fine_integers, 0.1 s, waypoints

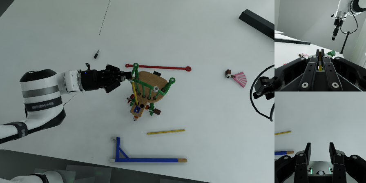R 409 -383 311, 0 0 -100, 5 -100 0, 38. L 428 77 300, 24 -97 9, -94 -20 26, 7. Camera 140 8 756, 45 5 -89, 14 -99 1
40862,-38261,31093,31388,828,71,3842,42813,7667,30010,13855,-8152,12284,683

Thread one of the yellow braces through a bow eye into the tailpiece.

40860,-38269,31086,31470,860,19,3882,42788,7645,30018,13828,-8177,12305,2036
